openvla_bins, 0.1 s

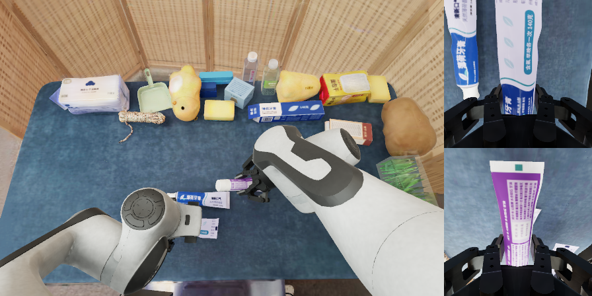R 57 105 733, -58 35 73, 14 93 -33, 34. L -138 222 722, -3 37 93, -4 93 -38, 39. Camera 837, 1 -38 -93

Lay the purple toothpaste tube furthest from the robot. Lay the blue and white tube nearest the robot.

121 122 127 126 121 134 0 131 132 136 128 128 127 0
